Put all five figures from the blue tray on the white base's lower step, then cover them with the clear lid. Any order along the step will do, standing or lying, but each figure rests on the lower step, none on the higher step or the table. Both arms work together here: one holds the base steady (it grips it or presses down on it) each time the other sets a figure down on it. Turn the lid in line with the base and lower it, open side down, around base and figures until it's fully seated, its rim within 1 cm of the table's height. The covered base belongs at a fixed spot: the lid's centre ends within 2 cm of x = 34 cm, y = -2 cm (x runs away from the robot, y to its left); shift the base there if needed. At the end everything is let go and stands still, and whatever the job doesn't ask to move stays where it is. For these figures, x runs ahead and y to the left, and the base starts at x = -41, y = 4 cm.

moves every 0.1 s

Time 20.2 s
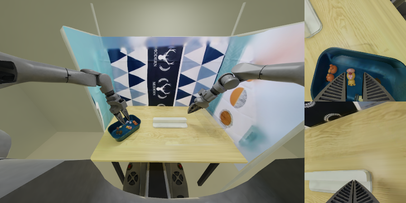C531 R574616393462588527591541497000e620527296 L449623371526597501449515416034e396500301 E500530

B522505500
B517504500
B512503500
B508502500
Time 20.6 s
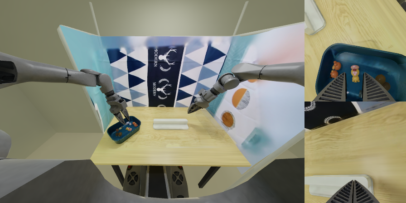C530 R576614396462588527591540497000e621524298 L450620373526597501448515416034e397498304 E500530

B505502500
hold
hold
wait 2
R500514499500501500504 L500515500
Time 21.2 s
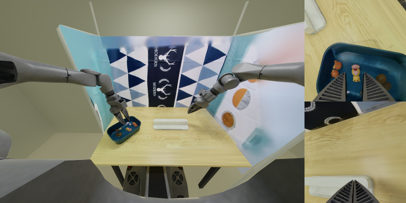C530 R575615396462588528591541497000e621525298 L450622374526597502449516416034e398499305 E500530

R500528498 L501529501
R501535496 L501538499
R501533497 L502538500
R500525498 L501534499
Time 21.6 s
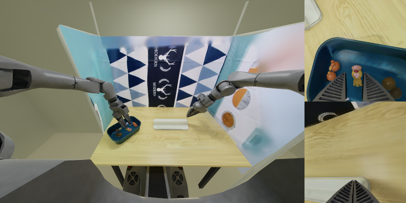C530 R576625395462588528591541496000e621528297 L451634375526597502449516416034e400503308 E500530

R500518497 L501529499
R500511498 L501521499
R501507498 L501515498
R501505499 L500508499499501501494
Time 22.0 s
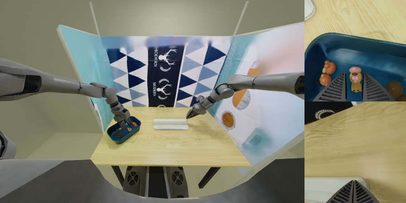C530 R575629395462588528591541496000e621530298 L451641375526597501448515416033e402507311 E500530

R501505499 L499503499499501501494
R501505499 L500501499500500500488
R501504498 L501500499500500500488
R501504498 L501500499500500500488
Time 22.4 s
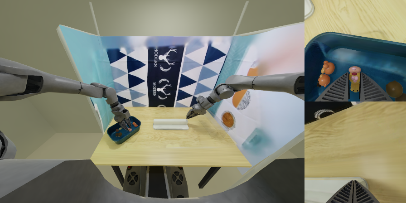C530 R575629395462588528591541496000e621530298 L451641375525597501448514416022e403507312 E500530

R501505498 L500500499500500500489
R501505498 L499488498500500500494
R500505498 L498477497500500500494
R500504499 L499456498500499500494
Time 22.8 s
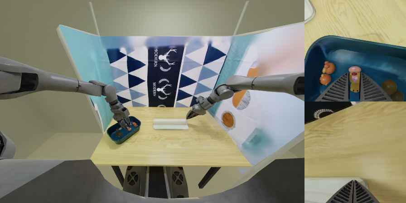C530 R575630395462588528591541496000e621530298 L451635373525597500448513416020e402504310 E500530

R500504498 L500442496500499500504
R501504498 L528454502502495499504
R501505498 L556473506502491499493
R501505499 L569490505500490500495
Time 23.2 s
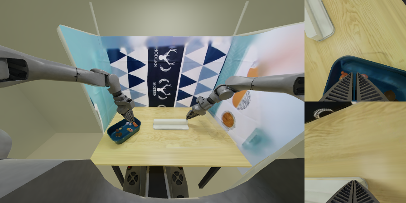C530 R575630395462588528591541496000e621530298 L465620374526596503456515411004e402496308 E500530

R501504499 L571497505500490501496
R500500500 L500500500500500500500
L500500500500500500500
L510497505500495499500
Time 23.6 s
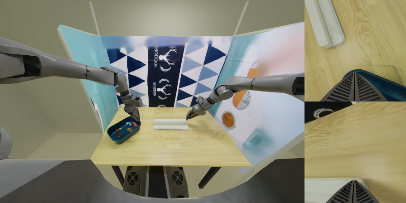C530 R575631396462588528591541496000e620530298 L475619376526596505462515409000e407495311 E500530

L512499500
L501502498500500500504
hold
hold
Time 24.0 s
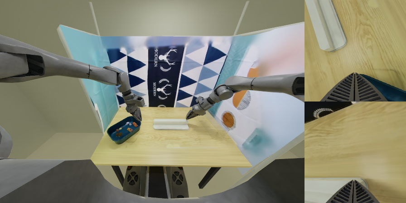C530 R575631395462588528591541496000e620530298 L477619376526596505462515409000e408495312 E500530

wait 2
L483502497500503500538
L467504495500506501538
L452502495500508501523
L444502495500509500500
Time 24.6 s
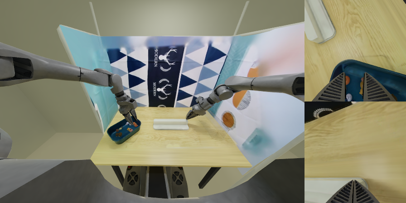C530 R575631395462588528591541496000e620530298 L462621373525597502453514413037e403496308 E500530

L454501497500507500500
L467500498501504500500
L484499499
L495498500
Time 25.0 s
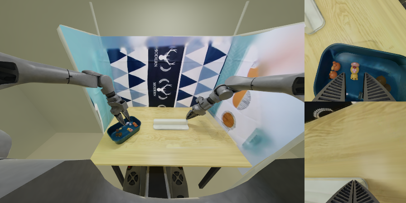C530 R575631395462588528591541496000e620530298 L451622372525597501449514415038e398498304 E500530

L499498501
hold
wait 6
L504510499500507500500
R500501500 L508520498500514500500
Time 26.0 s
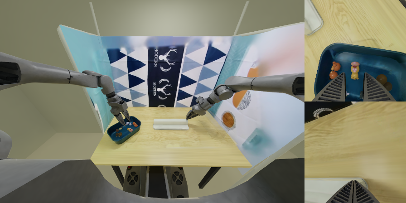C530 R575631395462588528591540496000e620530298 L451624372525597500443515419038e399499306 E500530

L509532498499511499500
L508538500499505499500
L506535500
R500502500 L506528500
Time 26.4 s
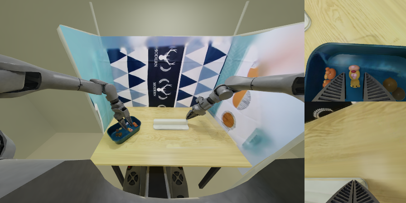C530 R575631395462588528591540496000e620530298 L453637373525597498438514423038e403505312 E500530

L505520501
L504515500
L503507500500500500494
R501501500 L503502500500500500494
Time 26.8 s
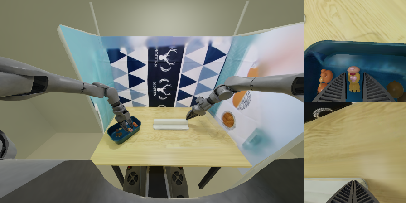C530 R575631395462588528591541496000e620531298 L453642373525597497438514423033e405508314 E500530

R500502500 L502500500500500500488
L502500500500500500488
L502500500500500500488
L502500500500500500488
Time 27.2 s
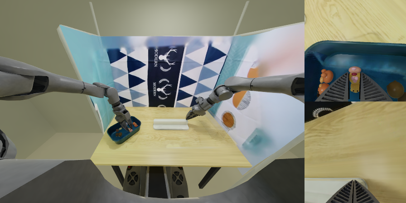C530 R575632395462588528591541496000e620531298 L453641373525597497438514423022e405507313 E500530

R500501500 L501488499500500500494
L499477497500500500494
L499456498501500499494
R500501500 L499443497501499499504
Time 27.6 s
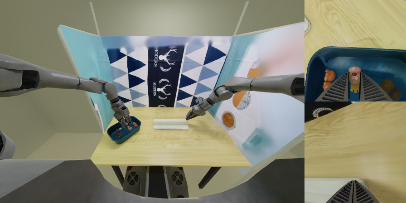C530 R575632396462588528591541496000e620531298 L453630371525597496437513423022e403503311 E500530

L526455502501493499500
L554472507501488499500
R501501499 L568488506501488500500e530482517
L570496506501487501500e539487523
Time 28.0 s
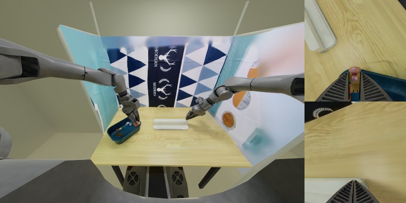C530 R575632396462588528591541496000e620531298 L474620374526596502451515414022e409495312 E500530

R501502499 L569499506500487502500
R501502499 L570502504499488501500
R501502499 L570505503499488501500
R501502499 L570505504500487501500
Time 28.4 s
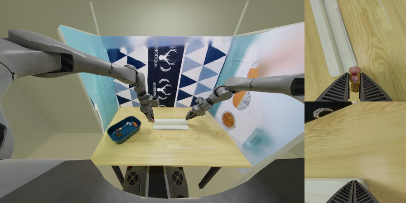C530 R575632396462588528591541496000e620531298 L504619377525596507469515406022e428494321 E500530

R501502499 L570505503500487501500
R501502499 L569505503499487501500
R501502498 L570506503499486501500
R501503498 L572506503499486501500
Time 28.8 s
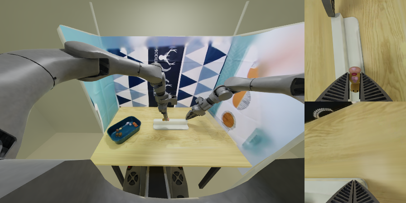C530 R575632396462588528591541496000e620531298 L532619381523597512489515402022e451500326 E500530

R501503498 L558522500499490501500
R502502498 L546536498500493500500
R502502498 L525536496499496500500
R501502498 L510529494
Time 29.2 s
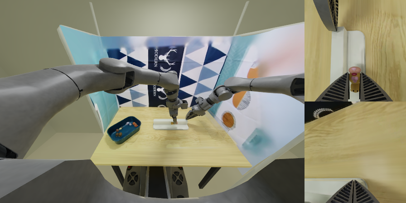C530 R575632396462588528591541496000e620531298 L547630381522597514498514401022e470509325 E500530

R501502498 L501516498
R502502498 L501506499
R502502498
R501502498
R501502498
R502502498
R502502498
R501502498
R501502498
R502502498
R502502498
R501502498
R501502498
R502502498 L500506501
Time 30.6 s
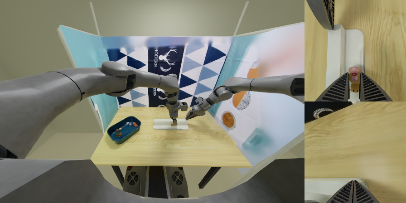C530 R575632396462588528591541496000e620531298 L547633381522597514498514401022e471512325 E500530

R502502498 L500512501
R501502498 L500513500
R501502498 L500511500
R502502498 L500509500
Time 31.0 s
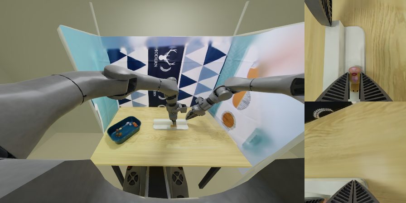C530 R575632396462588528591541496000e620531298 L547638381522597514498514401022e472514325 E500530

R502502498 L500507500
R501502498 L500504500500500500514
R501502498 L501501500500500500507
R502502498 L498488498
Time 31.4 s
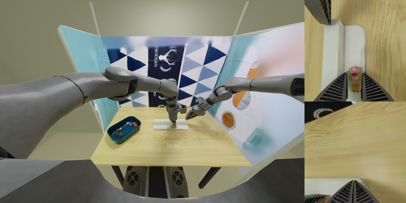C530 R575632396462588528591541496000e620531298 L547639381521597514498514401029e471514325 E500530

R502502498 L495476496
R501502498 L481460499500502501506
R501502498 L469452501501504501507
R502502498 L449466506501505501500
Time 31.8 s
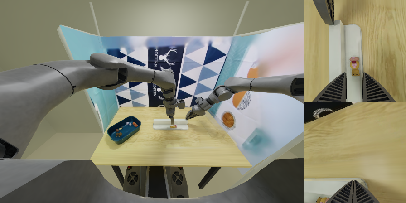C530 R575632396462588528591541496000e620531298 L538626380521597513493515401034e461505326 E500530

R502502498 L434484508501506502500
R501502498 L428493510501506502500
R501502498 L430493509500506501500
R502502498 L430494509500505501500
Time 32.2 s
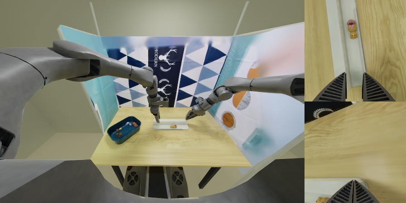C530 R575632396462588528591541496000e620531298 L509624383519598511483514403034e440498325 E500530

R502502498 L430494509501505501500
R501502498 L431494508501506501500
R501502498 L432494507500506501500
R502502498 L432494507500506501500
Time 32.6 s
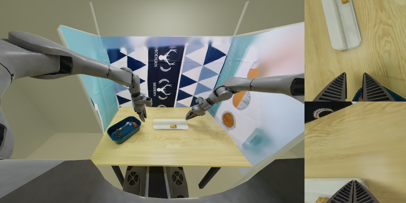C530 R575632396462588528591541496000e620531298 L480624385517598510473514405034e422495320 E500530

R502502498 L432494508501506501500
R501502498 L433496509501505500500
R501502498 L433499508501505500500
R502502498 L448502506501504501500
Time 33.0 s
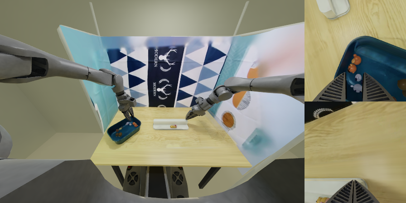C530 R575632396462588528591541496000e620531298 L451625388515598509464514408034e410496314 E500530

R502502498 L464503505500503500500
R501502498 L483501503
R501502498 L493501500
R502502498
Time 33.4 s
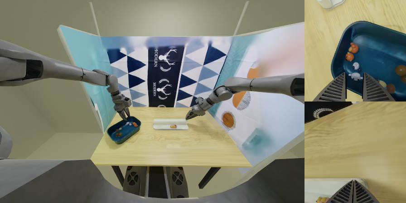C530 R575632396462588528591541496000e620531298 L447625389516598509463515408034e408497313 E500530

R502502498
R501502498
R501502498
R502502498
R502502498
R502502498
R501502498
R501502498
R502502498
R502502498
R501502498 L502512500500502501500
R501502498 L503523501501503501500
R502502498 L504529501
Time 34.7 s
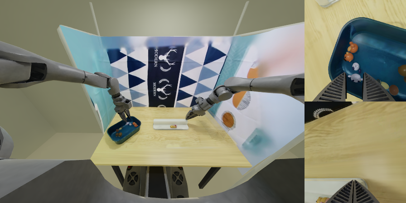C530 R575632396462588528591541496000e620531298 L447630389515598510461515409034e409500314 E500530

R502502498 L503530501
R501502498 L502526501
R501502498 L502521501
R502502498 L503515502
